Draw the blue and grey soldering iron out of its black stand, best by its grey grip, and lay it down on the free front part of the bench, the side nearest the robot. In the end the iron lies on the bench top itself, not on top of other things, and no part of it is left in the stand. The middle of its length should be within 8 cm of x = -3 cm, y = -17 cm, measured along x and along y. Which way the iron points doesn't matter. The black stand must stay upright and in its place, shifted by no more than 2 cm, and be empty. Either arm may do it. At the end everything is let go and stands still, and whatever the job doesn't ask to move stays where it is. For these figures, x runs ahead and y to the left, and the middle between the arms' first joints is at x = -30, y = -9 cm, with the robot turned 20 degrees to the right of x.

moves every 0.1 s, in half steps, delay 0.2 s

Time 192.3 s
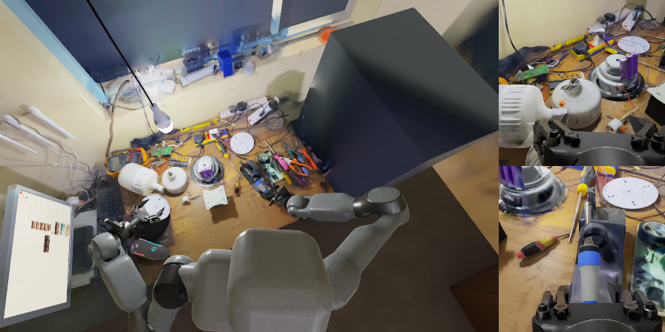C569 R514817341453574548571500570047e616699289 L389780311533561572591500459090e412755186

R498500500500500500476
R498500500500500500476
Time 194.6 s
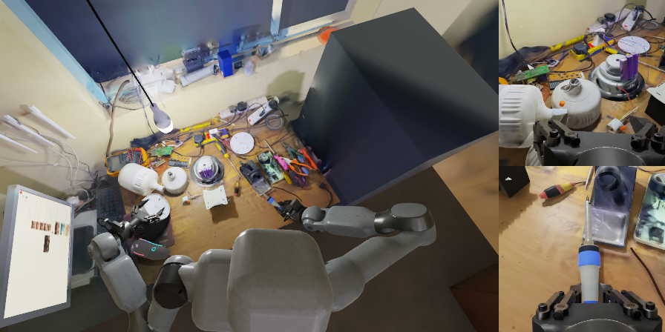C569 R532819317457584534563501578026e628691274 L389780311533561572591500459090e412755186

R459496475499468496490
R453498474499466496490
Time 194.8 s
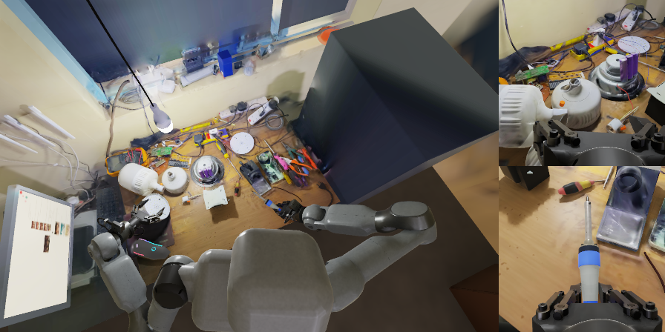C569 R530818314455585528553501585026e627689275 L389780311533561572591500459090e412755186

R448502479499466496490
R449504481499466496490
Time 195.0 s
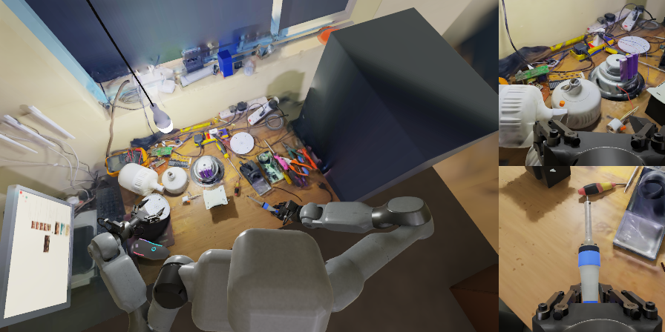C569 R525818310453585522543501590026e624688279 L389780311533561572591500459090e412755186

R448508485501466496490
R454510487503468497490
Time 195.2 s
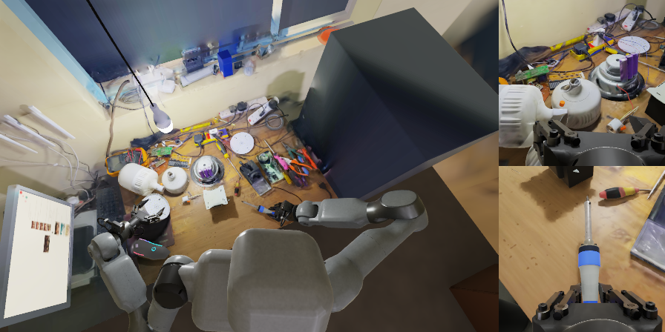C569 R520819307452586515532501595026e620687285 L389780311533561572591500459090e412755186

R471508493502480499490
R477512492500486500490
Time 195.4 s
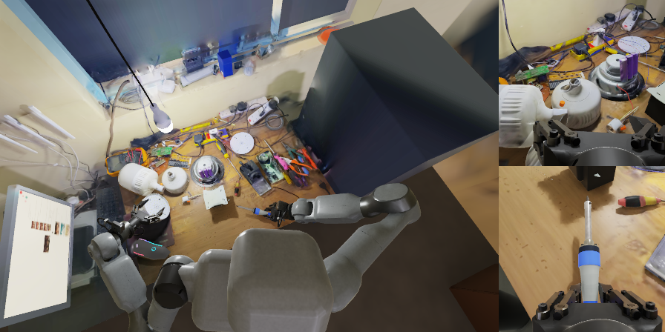C569 R515819306451587510520501598026e615687290 L389780311533561572591500459090e412755186

R479516495500486500490
R478514497500486500490
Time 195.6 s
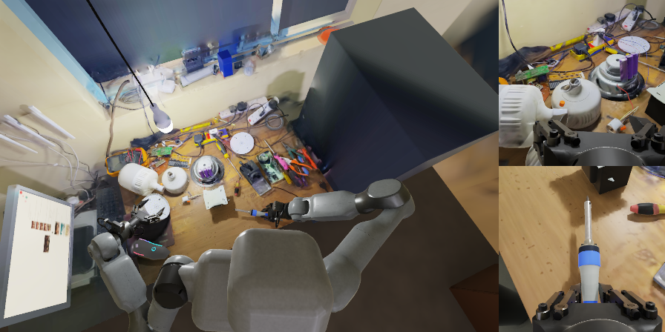C569 R512820305451587507514500599026e612687293 L389780311533561572591500459089e412755186

R486508499500490500490
R492510500
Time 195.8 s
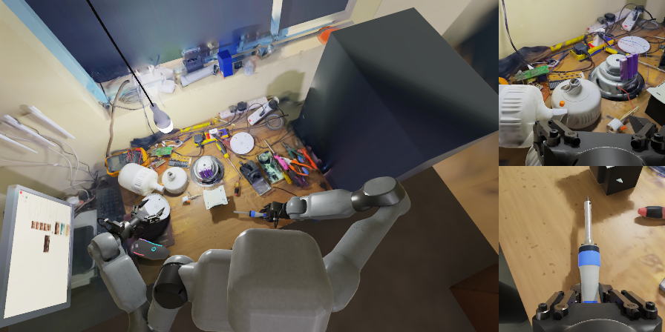C569 R510822304451587504509500600026e610688296 L389780311533561572591500459089e412755186

R494512501
R496512501
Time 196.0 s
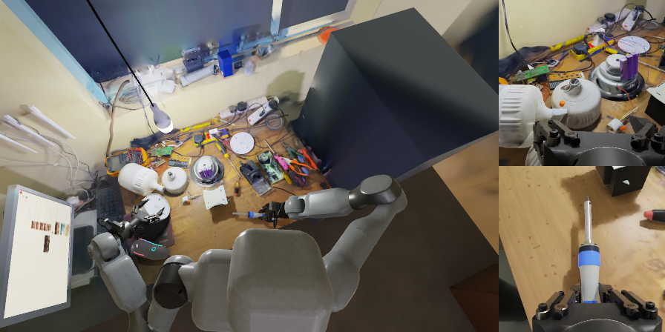C569 R509823304451587502506501600026e608689297 L389780311533561572591500459089e412755186

R496510501
R496510501
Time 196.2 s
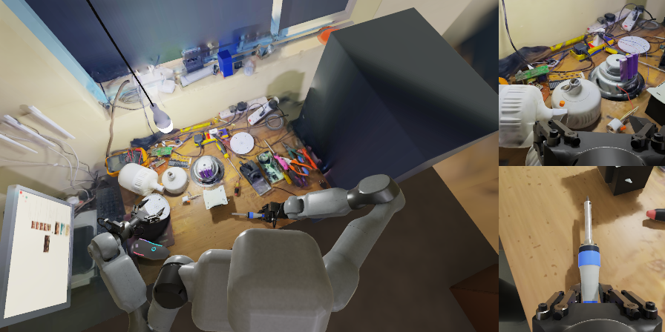C569 R508824303451587502505501600026e607690298 L389780311533561572591500459089e412755186

R496510501
R495506503502498500490
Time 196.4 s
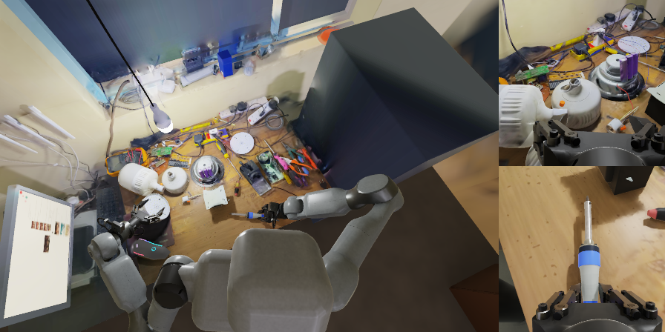C569 R508825303451587502505501600026e607690298 L389780311533561572591500459089e412755186

R497502503
hold
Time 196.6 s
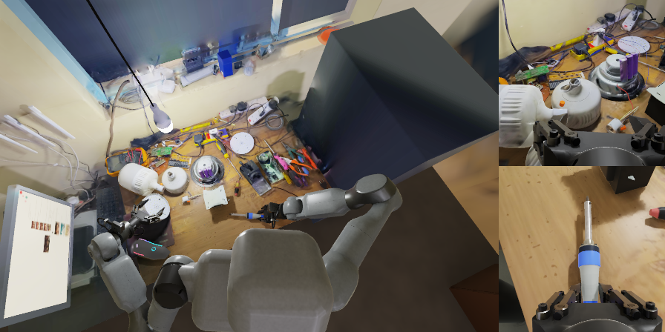C569 R507826303451587502505501600026e606691299 L389780311533561572591500459089e412755186

hold
hold
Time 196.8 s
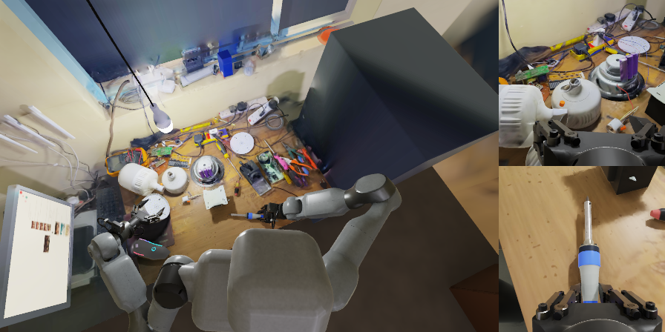C569 R507826303451587502504500600026e606691299 L389780311533561572591500459089e412755186

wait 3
R502500500500500500527
R502500500500500500527
R502502500500500500523
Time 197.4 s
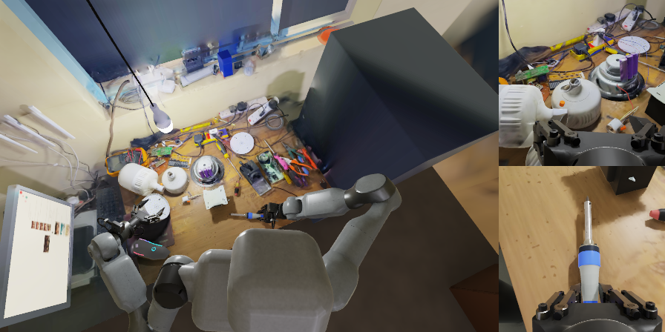C569 R507826303451587502504500600027e606691299 L389780311533561572591500459089e412755186

R502502500500500500508
hold
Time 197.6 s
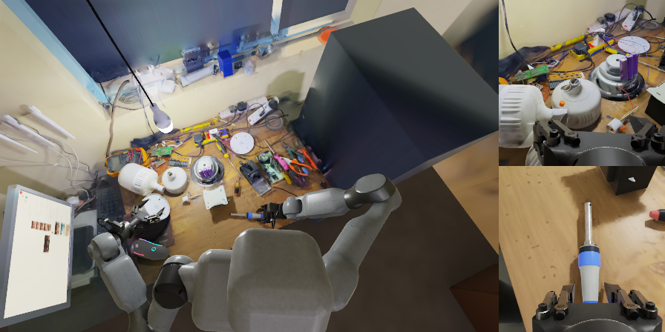C569 R507826303450587502504500600047e606691299 L389780311533561572591500459089e412755186

hold
hold
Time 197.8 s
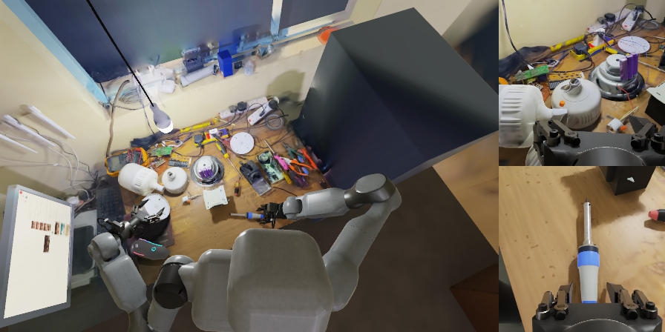C569 R507826304450587503504500600051e606691299 L389780311533561572591500459089e412755186

hold
R502486499
R507470498
R516436502
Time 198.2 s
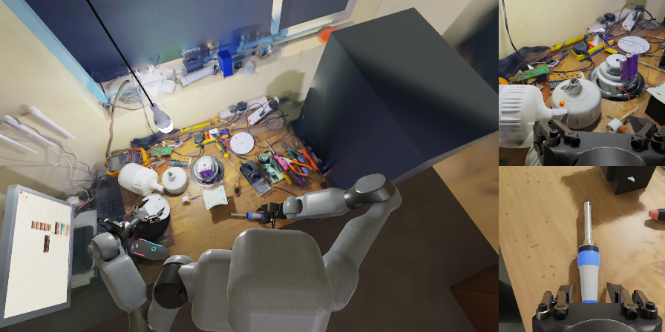C569 R507826303451587502504500600051e606691299 L389780311533561572591500459089e412755186

R522412503
R523404508
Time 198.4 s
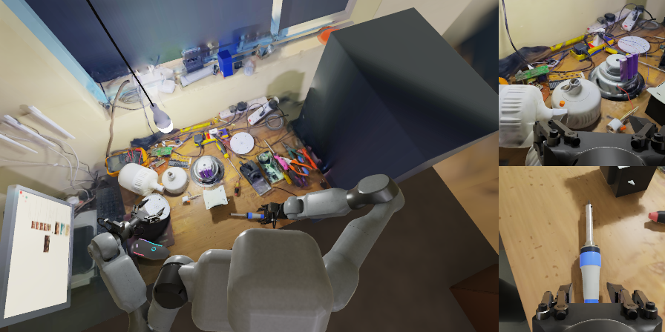C569 R508822303451587502504500600051e608688297 L389780311533561572591500459089e412755186

R521408507
R513446507
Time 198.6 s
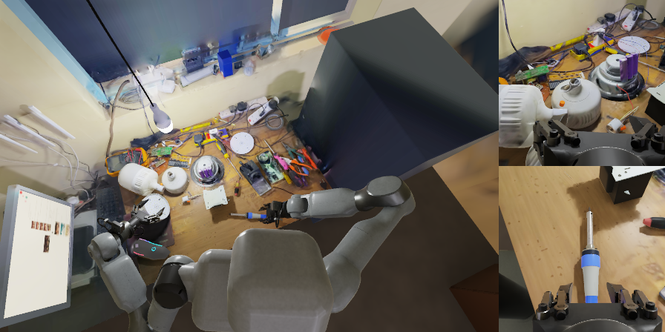C569 R511814302451587501504501600051e612682293 L389780311533561572591500459089e412755186

R504478507
hold
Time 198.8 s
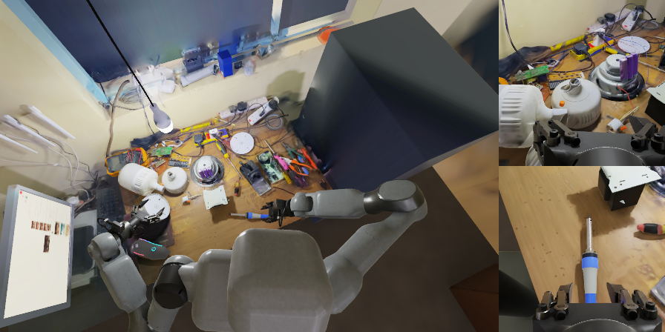C569 R512806303451587502504500600051e615677289 L389780311533561572591500459089e412755186

hold
hold
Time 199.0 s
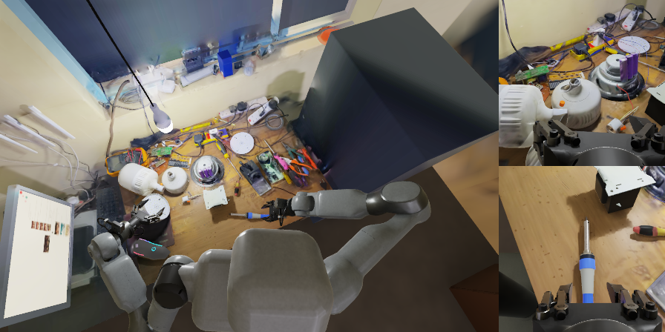C569 R513805303450587502504500600051e616676287 L389780311533561572591500459089e412755186

hold
hold
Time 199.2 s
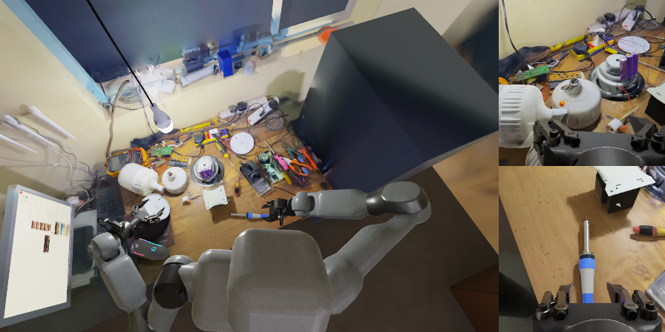C569 R513805303450587502504500600051e616675287 L389780311533561572591500459089e412755186

hold
hold
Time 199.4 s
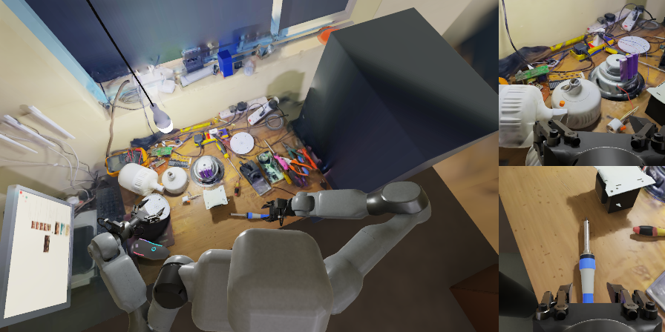C569 R513805303450587502504500600051e616675287 L389780311533561572591500459089e412755186

hold
hold
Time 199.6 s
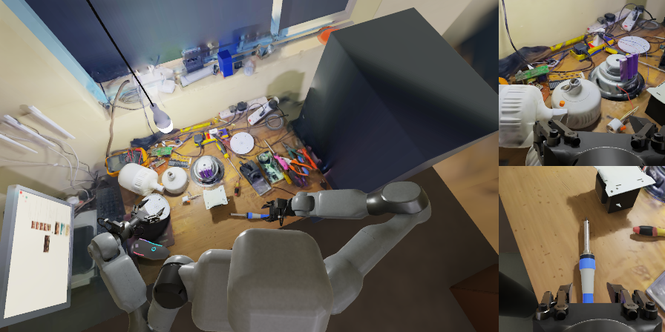C569 R513805303450587502504500600051e616675287 L389780311533561572591500459089e412755186

hold
hold
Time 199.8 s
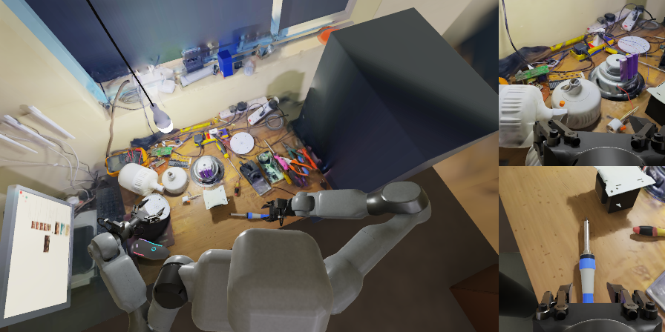C569 R513805303450587502504500600051e616675287 L389780311533561572591500459089e412755186

hold
hold
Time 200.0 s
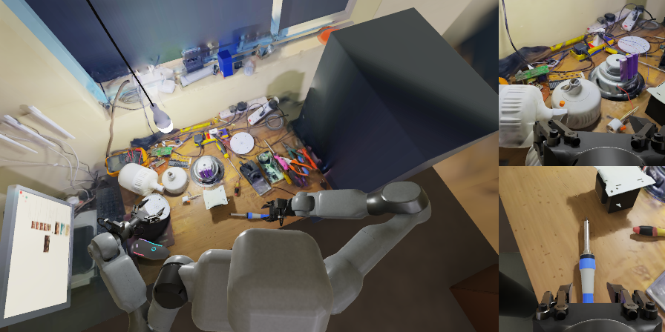C569 R513805303450587502504500600051e616675287 L389780311533561572591500459089e412755186

hold
hold
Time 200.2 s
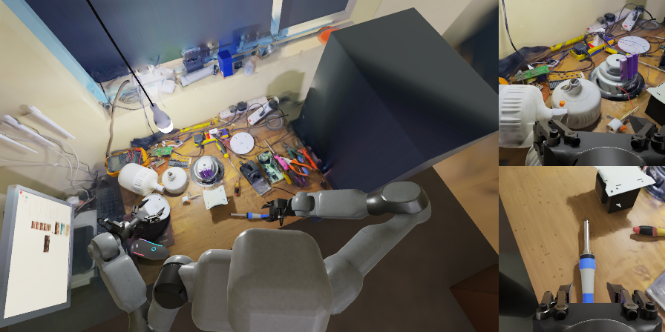C569 R513805303450587502504500600051e616675287 L389780311533561572591500459089e412755186

done
